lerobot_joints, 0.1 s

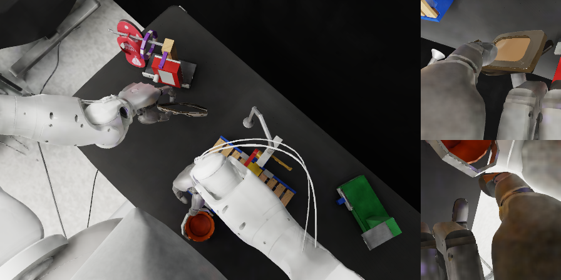R joints 99 -4 -31 89 -91 32 18, 225 72 122, -41 -42 -81, -19 -83 52, 25, tips -41 -82 195, -38 -112 194, -19 -80 96, 0 -82 92, 20 -87 81. L joints 62 -83 -8 114 -82 -29 -30, 392 308 118, 31 -40 -86, 79 62 0, 24, tips -42 84 195, -40 116 196, -17 78 100, 1 80 93, 21 83 84. Camera 261 25 998, 15 14 -98, 68 -73 0
{"right_j1.pos": 98.7, "right_j2.pos": -3.9, "right_j3.pos": -31.3, "right_j4.pos": 88.7, "right_j5.pos": -90.6, "right_j6.pos": 32.4, "right_j7.pos": 17.7, "right_grip.pos": 27, "right_thumb_x.pos": -41.5, "right_thumb_y.pos": -82.0, "right_thumb_z.pos": 194.9, "right_index_x.pos": -37.6, "right_index_y.pos": -112.4, "right_index_z.pos": 194.0, "right_middle_x.pos": -19.2, "right_middle_y.pos": -79.7, "right_middle_z.pos": 96.3, "right_ring_x.pos": 0.2, "right_ring_y.pos": -82.2, "right_ring_z.pos": 92.4, "right_little_x.pos": 20.1, "right_little_y.pos": -87.5, "right_little_z.pos": 80.8, "left_j1.pos": 62.3, "left_j2.pos": -82.9, "left_j3.pos": -7.6, "left_j4.pos": 113.5, "left_j5.pos": -81.6, "left_j6.pos": -28.9, "left_j7.pos": -29.8, "left_grip.pos": 25, "left_thumb_x.pos": -41.9, "left_thumb_y.pos": 84.2, "left_thumb_z.pos": 194.8, "left_index_x.pos": -40.5, "left_index_y.pos": 116.4, "left_index_z.pos": 196.2, "left_middle_x.pos": -16.7, "left_middle_y.pos": 78.4, "left_middle_z.pos": 100.4, "left_ring_x.pos": 1.1, "left_ring_y.pos": 79.8, "left_ring_z.pos": 92.8, "left_little_x.pos": 20.8, "left_little_y.pos": 82.6, "left_little_z.pos": 84.4}

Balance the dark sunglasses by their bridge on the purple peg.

{"right_j1.pos": 98.7, "right_j2.pos": -3.9, "right_j3.pos": -31.3, "right_j4.pos": 88.7, "right_j5.pos": -90.6, "right_j6.pos": 32.4, "right_j7.pos": 17.7, "right_grip.pos": 30, "right_thumb_x.pos": -41.3, "right_thumb_y.pos": -82.4, "right_thumb_z.pos": 194.7, "right_index_x.pos": -37.3, "right_index_y.pos": -111.6, "right_index_z.pos": 193.6, "right_middle_x.pos": -19.2, "right_middle_y.pos": -79.7, "right_middle_z.pos": 96.3, "right_ring_x.pos": 0.2, "right_ring_y.pos": -82.2, "right_ring_z.pos": 92.4, "right_little_x.pos": 20.0, "right_little_y.pos": -87.5, "right_little_z.pos": 80.8, "left_j1.pos": 63.4, "left_j2.pos": -85.4, "left_j3.pos": -6.7, "left_j4.pos": 114.3, "left_j5.pos": -80.7, "left_j6.pos": -26.1, "left_j7.pos": -27.1, "left_grip.pos": 11, "left_thumb_x.pos": -42.0, "left_thumb_y.pos": 84.0, "left_thumb_z.pos": 194.9, "left_index_x.pos": -40.5, "left_index_y.pos": 116.4, "left_index_z.pos": 196.2, "left_middle_x.pos": -16.7, "left_middle_y.pos": 78.4, "left_middle_z.pos": 100.4, "left_ring_x.pos": 1.2, "left_ring_y.pos": 79.7, "left_ring_z.pos": 92.9, "left_little_x.pos": 20.8, "left_little_y.pos": 82.6, "left_little_z.pos": 84.4}
